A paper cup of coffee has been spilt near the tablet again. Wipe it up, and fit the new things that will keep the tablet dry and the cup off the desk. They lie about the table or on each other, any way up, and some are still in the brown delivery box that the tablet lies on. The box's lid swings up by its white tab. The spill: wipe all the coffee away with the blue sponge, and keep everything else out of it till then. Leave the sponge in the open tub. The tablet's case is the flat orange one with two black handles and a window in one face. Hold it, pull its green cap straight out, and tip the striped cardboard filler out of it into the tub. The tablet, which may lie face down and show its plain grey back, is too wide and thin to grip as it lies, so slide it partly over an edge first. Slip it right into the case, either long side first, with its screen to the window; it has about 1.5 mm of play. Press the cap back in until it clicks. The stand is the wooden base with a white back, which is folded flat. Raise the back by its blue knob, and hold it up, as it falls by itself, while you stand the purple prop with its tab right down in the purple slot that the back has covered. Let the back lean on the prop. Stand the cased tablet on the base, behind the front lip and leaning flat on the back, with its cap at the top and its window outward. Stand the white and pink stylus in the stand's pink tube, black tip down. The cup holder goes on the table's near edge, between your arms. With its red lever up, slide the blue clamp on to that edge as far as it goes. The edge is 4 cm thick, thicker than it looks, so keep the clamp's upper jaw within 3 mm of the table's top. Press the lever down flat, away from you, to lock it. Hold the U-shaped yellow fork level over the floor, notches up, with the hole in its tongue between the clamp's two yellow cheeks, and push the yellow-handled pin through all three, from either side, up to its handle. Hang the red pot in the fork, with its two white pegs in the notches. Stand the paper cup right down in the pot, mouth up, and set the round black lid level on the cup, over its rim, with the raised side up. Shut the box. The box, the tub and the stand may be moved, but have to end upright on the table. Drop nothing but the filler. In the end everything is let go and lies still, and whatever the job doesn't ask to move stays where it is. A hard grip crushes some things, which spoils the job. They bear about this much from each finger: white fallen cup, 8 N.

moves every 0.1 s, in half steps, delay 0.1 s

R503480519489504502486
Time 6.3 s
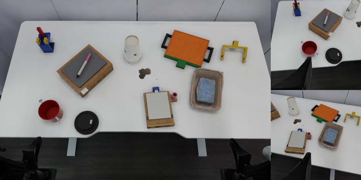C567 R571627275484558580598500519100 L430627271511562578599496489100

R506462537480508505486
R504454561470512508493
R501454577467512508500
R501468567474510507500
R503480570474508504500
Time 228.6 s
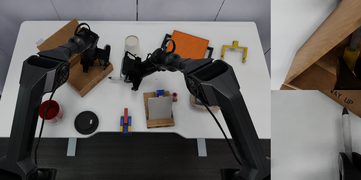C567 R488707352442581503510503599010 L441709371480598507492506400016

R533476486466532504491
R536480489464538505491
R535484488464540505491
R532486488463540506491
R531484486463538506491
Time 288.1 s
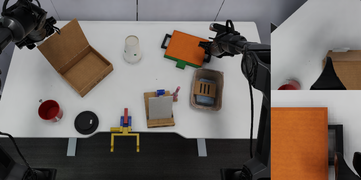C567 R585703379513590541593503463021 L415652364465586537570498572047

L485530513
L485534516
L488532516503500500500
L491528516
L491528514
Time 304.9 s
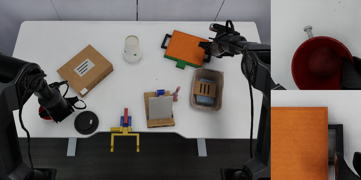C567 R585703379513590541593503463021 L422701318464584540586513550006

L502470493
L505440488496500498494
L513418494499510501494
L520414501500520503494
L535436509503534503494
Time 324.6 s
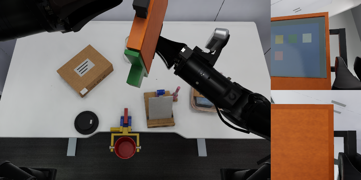C567 R507597321424486563508595530011 L494542299596490526500407464019

R503462497508498512490 L503466500501504486500
R502462496508498512490 L503468500501504489500
R502462496508498512490 L502478493502504493500
R503462497508498512490 L501486486503504497500
R503462497508498512490 L501488486
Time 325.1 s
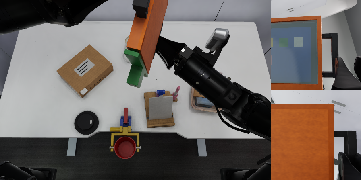C567 R507597321424486563508595530011 L494539300596485525494406466019

R502462496508498512490 L501488486
R503462497508500512490 L499488487
R503462497508500512490 L499488487
R503462497508498512490 L499488487
R503462497508498512490 L499488487
R502462496508498512490 L499488487
R502462496509498510490 L501490489
R502462496509498510490 L499490490
R502462496508498512490 L499492493
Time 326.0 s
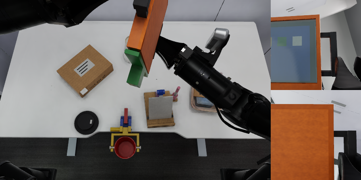C567 R507597321424486563507595530011 L494538299596485524494406465019

R502462496508498512490 L499494493
R502462496508498512490 L500494494
R502462496508498512490 L499494496
R502462496508498512490 L499494496
R502462496508498512490 L499496496
R501466499508500509490 L499496496
R501472499507500507490 L499496496
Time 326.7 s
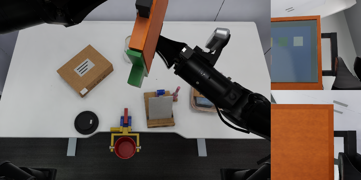C567 R507595321424484563506595531011 L494538299596485524494407465019

R503480500504500504490 L499496496
R503486500 L499496496
R503486500 L499496496
R503486500 L499496496
R503488500 L500498497
R503488500
R503488500
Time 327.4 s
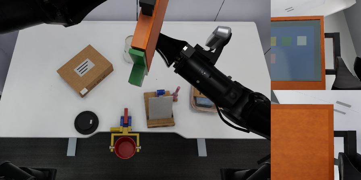C567 R507594321424482562504594533011 L494538298596484524493407465019

R503488500
R503488500
R503488500
R503490500
R503492500
R503496500
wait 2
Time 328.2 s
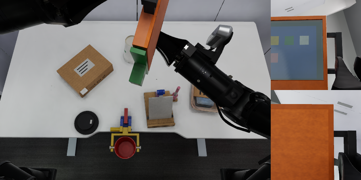C567 R507593321424481562503594533011 L494538298596484524493407465019

L521498505
L538498512
L536500516
L534506523
L533506522
L533504519499496501500
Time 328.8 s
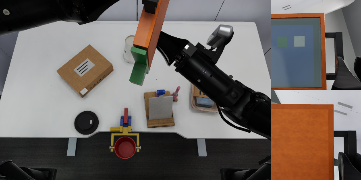C567 R507592321424480562503594533011 L500536298596483522492407464019

L523506520
L519506518
L520508517
L525508516
R497504500 L526510517496498501500
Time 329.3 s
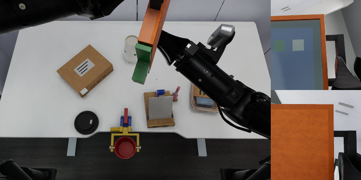C567 R508591321425479562501595533011 L503535299596482522491407463019

R497506500 L522514515
R496508501 L515516511
R494508500 L511516506
R494508500503500495490 L510516505496502504481
R494508500503500495490 L511516506496502504481
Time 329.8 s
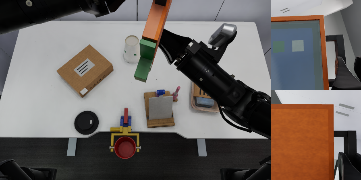C567 R508591321426478563500595532011 L505534300595481523491407463013

R494510500 L510516505496502504494
R494510500 L510516505
R494510500 L509516508
R494510500 L509516508
R494510500 L509516508
R494510500 L509516508
R494510500 L509516508
R494510500 L509516508
R496508498 L509516508
R496508498 L509516508
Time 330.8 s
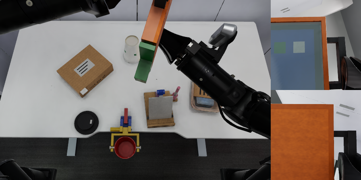C567 R508591321426478563500594534011 L505534300595481523491407464000

R494508500 L508514506
R494508500 L508514506
R494510500 L507512505
R494510500 L507510505
R494510500 L505510503
R494510500 L505510503
R494510500 L505510503
R496508498 L505510503
R496510498 L505510503
R496508498 L505510503
R496510498 L505510503
R496510498 L505510503
R496510498 L504508502
R494510500 L503506500
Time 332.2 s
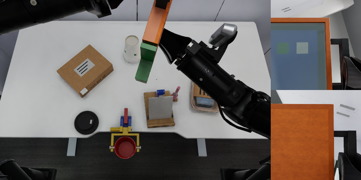C567 R508590321426477563500594534011 L505535301596482524491407465000

R494510500 L501504499
R496508498 L503504500
R496508498 L503504500
R496508498 L501504499
R496508498 L501504499
R496508498
R496508498 L501504499
R497508500 L501504499
R497508500 L501504499
R497508500
R497508500
R497508500 L490504495500502500525
R497508500 L481506490500502500525
R499506501 L479502489503502500516
L474492486
L472490487
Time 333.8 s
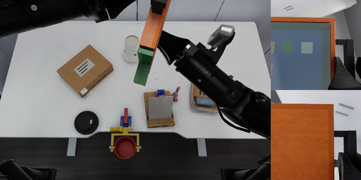C567 R508592321425479563502594534011 L504538301596484523493406466023

L474488489
R504496502 L474486489
R504494502497500505490 L471484488
R504492502495500507490 L470482487504498496500
R505492503495500507490 L476480492504498496500
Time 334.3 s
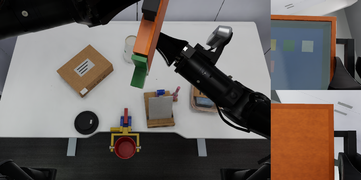C567 R507593321424481562505593536011 L502540299597486522493406467024

R505490503495500507490 L485478498504496496500
R505490503497502508490 L486476499503496495500
R505488503497502508490 L486476499503496495500
R505488503497502508490 L486476499504496496500
R507488505497502508490 L485476498506496495500
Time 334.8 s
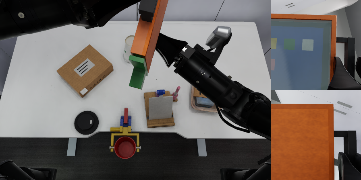C567 R507593321424481562505593535011 L501540299597486521494406467024

R508488503497502508490 L486476499506496495500
R508488503497502508490 L486476499506496495500
R507488505497502508490 L486476499506496495500
R507488505497502508490 L486476499506496495500
R508488503497502508490 L486476499506496495500
R507488505497502508490 L486476499506496495500
R507488505497502508490 L487478498504496496500
R508488503497502508490 L489478497503498495500
R508488503497502508490 L490482495
R510486505497502508490 L492486497
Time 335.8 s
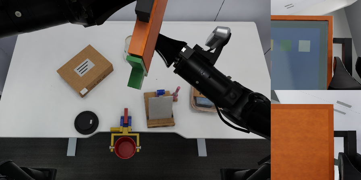C567 R507594321424482562506594535011 L501539299597485521493406466024

R508486503498500510490 L492488497
R508484503497500511490 L493488495
R507484502497500511490 L493488495
R508484503497500511490 L493488495
R508482503497502511490 L493488495
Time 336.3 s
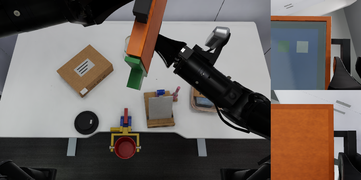C567 R506594321423483562507593535011 L500539299596485521493406466024

R508482503497502511490 L493488495
R508482503498502510490 L495490497
R510482505497502511490 L495490497
R510482505498502513490 L496492498
R510482505498502513490 L497494500
R510482505498502513490 L497494500
R510480505498502513490 L497496500
R510480505498502513490 L497496503
R508482503498500513490 L497496500
R508482503498500513490 L497496500
R508480503498500513490 L499496501
R508482503498500513490 L499496501
R508482503498500513490 L499496501
R508480503498500513490 L499496501
R510482502497502511490 L500498497503496495500
R510482502497502511490 L502500496505494490500
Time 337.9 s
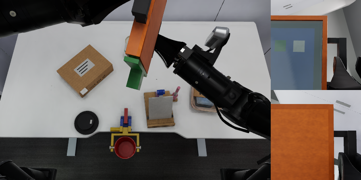C567 R506594321423483562507593535011 L500538299596484522492407465024

R508482503497500511490 L506502500503492489500
R511482503497502511490 L511504501502494490500
R510482502497502511490 L514502504500496494500
R508482503498502510490 L515502505
R510482505498502510490 L517502507
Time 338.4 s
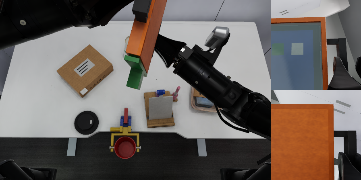C567 R506594321423483562507594534011 L501538299594478525488408462024

R511482503498502510490 L519504510500500503500
R510482502498502510490 L514504506
R510482502498502510490 L507506502499502501500
R510482502498502510490 L503508500
R511482503498502510490 L503508500
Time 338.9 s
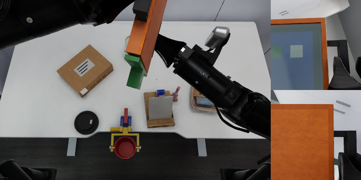C567 R506594321423483562506594534011 L502538299594478525488408462024

R511482503498502510490 L504508502
R510482502498502510490 L504508502
R508482503498502510490 L504508502
R508482503498502510490 L504506502
R511482503498502510490 L504508502
R511482503498502510490 L504506502
R510482502498502510490 L504508502
R508482503498502510490 L504506502
R508482503498502510490 L504508502
R511482503498502510490 L504508502
R511482503498502510490 L504508502
R511482503498502510490 L504508502497500503476
R510482502498502510490 L504508502497500503476
R510486502498502510490 L501500501499500501489
R510486502498502510490 L501500499500500500489
R510486502498502510490 L501500499500500500489
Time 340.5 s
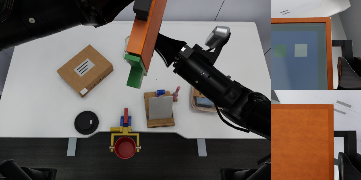C567 R506594321423482562506594535011 L503538300594478525489408463011

R510486502498502510490
R510486502498502510490
R510486502498502510490
R510486502498502510490
R508488503497502508490
R507488502497500508490
R507488502497500508490
R506488500497500508490
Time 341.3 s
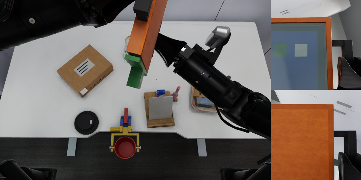C567 R506594321424482562506593535011 L503538299594479525489408463011

R506490500497500508490
R506488500497500508490
R506488500497500508490
R506490500497500508490
R506490500497500508490
R506488500498500507490
R506488500498500507490
R506488500497500508490 L500500500500500500514
R506488500497500508490 L500500500500500500508
R504488502498500507490 L500500500500500500506
R504490502
R504490499
R504490499
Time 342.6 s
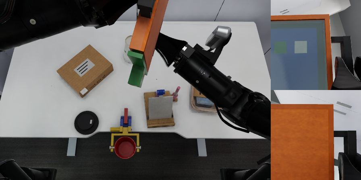C567 R507593321424481562504594534011 L503538299594479525489408463019

R503490500 L507498505500500503500
R503490500 L514496506498500504500
R503490500 L514498506
R503490500 L515500511497500505500
R503492500 L515498511498500507500
R503492500 L516498509498500507500
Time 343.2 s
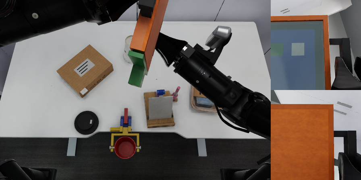C567 R507593321424481562504594534011 L505537300595480524490407463019

R503492500 L519498507498502507500
R503494500 L511500503
R503494500 L503502503
R503494500
R504494502
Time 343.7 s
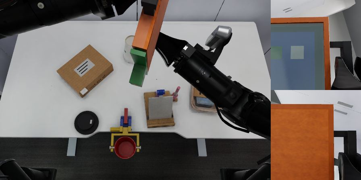C567 R507593321424480562503594533011 L507536300596483524493407465019

R504494502
R503494500
R503494500
R503496500
R503496500
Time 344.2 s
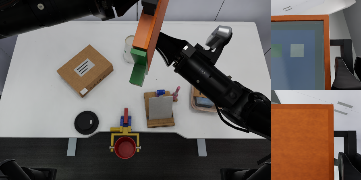C567 R507593321424480562503594533011 L507536300596484523493407465019

R503494500
R503494500
R503494500
R503494500
R503494500
R503496500
R501496499
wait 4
L500500500500500500480
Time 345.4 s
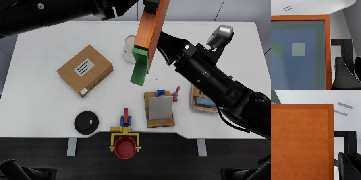C567 R507592321425480563503594534011 L507536300596484523493407465019

L500500500500500500480
L499498499501498499490
L499498499501498499490
L500498500500498500489
hold
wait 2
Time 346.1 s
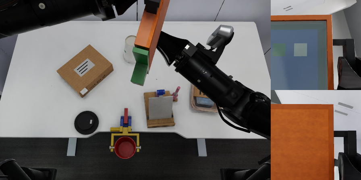C567 R507592321425480562502594534011 L507537300596484523493407465011

hold
hold
hold
hold
hold
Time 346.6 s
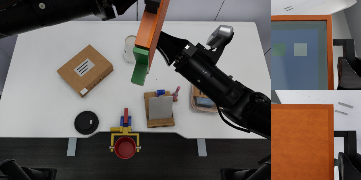C567 R507592321424480562502594533011 L507537300596484524493407465011

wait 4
R500500500500500500514
R499500501500500500512
R500500500500500500508
R499504501
R499504501 L499498496
R499504501
R515508487 L499498496
R528512475 L499498496
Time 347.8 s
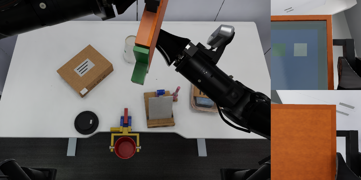C567 R508591321425479562502594534022 L507537301596484525494407465011

R534514469 L500498494
R527516473 L500500497
R521516476
R518528481493498495500 L497496497
R516540488491498492500 L499492496
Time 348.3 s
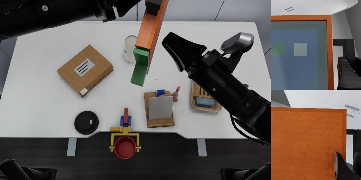C567 R514588315426473561498592538022 L507538301596485524495407465011

R513542491489500494500 L499490496
R510540493489500494500 L497490494
R510540493489500494500 L497490494
R509538498489500494500 L497490494
R501538504489500491500 L497490494
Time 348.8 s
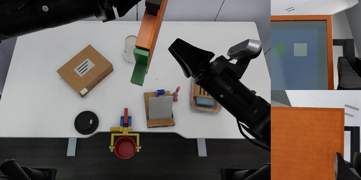C567 R517589312425473561498592538022 L507538301596486525495407465011

R497538508489502491500 L497490494
R495536510489502491500 L497490494
R495536510489502491500 L497490494
R498536510488502492500 L499490496
R498536510488502492500 L499490496
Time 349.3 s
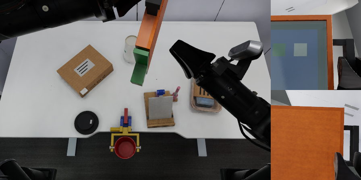C567 R517589312425473561498592539022 L507538301596486525495407465011

R498536510488502492500 L499490496
R497536511488502492500 L499492496
R495536510488502492500 L499490496
R495536510488502492500 L499490496
R498536510488502492500 L497490494
R498536510488502492500 L499490493
R498536510488502492500 L499490493
R498536510488502492500 L500490494
R498536510488502492500 L500490494
R510530499492502494500 L499490493
R532518479496500498500 L499490493
R539516468500500500500 L499490493
R524522476 L499490496
R508530491493498495500 L499492496
R501534504489500494500 L500490494
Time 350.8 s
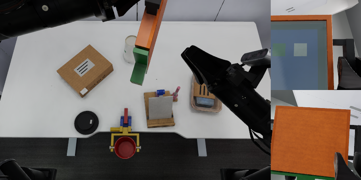C567 R522586307426468559495590543022 L507538301596486525495407465011

R498536507486502494500 L499490493
R498536507488502495500 L499490493
R500536508488502492500 L500490494
R499536511488502492500 L500490494
R498536510486502494500 L499490496
R499536511488502495500 L497490494
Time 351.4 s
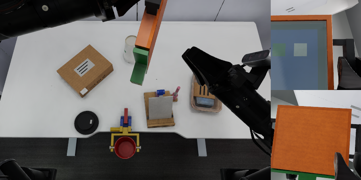C567 R522586307426468558495590544022 L507538301596486525495407465011

R499536511489502494500 L499490493
R499536511488502492500 L499490493
R499536511488502492500 L499490493
R499536511486502494500 L500492494
R499536511486502494500 L500490494
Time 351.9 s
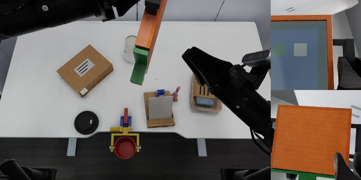C567 R522586307425467558495590544022 L507538301596486525495407465011

R499536511488502495500 L500492494
R511550525487514485540 L496508493511500506490
R525566537486524472540 L493524493520496517490
R538578554482532465540 L493542493531494526490
R547582565479536462535 L493552495535492533490
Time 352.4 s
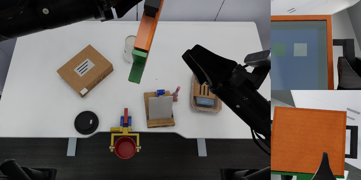C567 R525588309427472563502590543063 L507540301596488525500409459011

R546590566477534459522 L493554498535492533490
R545592565475532460508 L493554498534494532490
R537582553478526466500 L495540494527498524490
R540584553475526466500 L496542496528498526490
R546586558472528463500 L493546495532498530490
